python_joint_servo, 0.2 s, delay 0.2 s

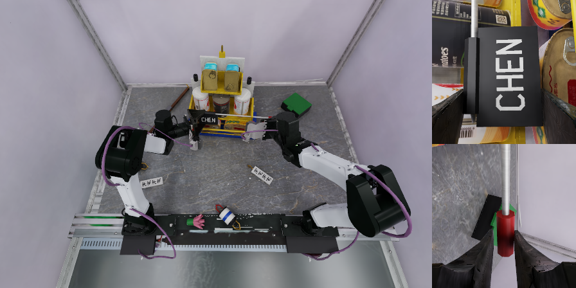R joints 23 80 39 13 7 -77, 397 -195 157, 86 24 -46, 48 -4 88, 15. L joints -12 110 44 52 55 89, 428 99 129, 38 -91 -14, -26 4 -96, 64. Camera -108 16 857, 49 3 -87, 1 -100 -3
right.servo_j([0.403, 1.396, 0.685, 0.235, 0.115, -1.338])
right.gripper.move(0.015)
left.servo_j([-0.202, 1.925, 0.769, 0.902, 0.965, 1.561])
left.gripper.move(0.064)

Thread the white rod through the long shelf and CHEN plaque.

right.servo_j([0.502, 1.480, 0.751, 0.245, 0.217, -1.284])
right.gripper.move(0.012)
left.servo_j([-0.203, 1.928, 0.768, 0.914, 0.975, 1.557])
left.gripper.move(0.060)
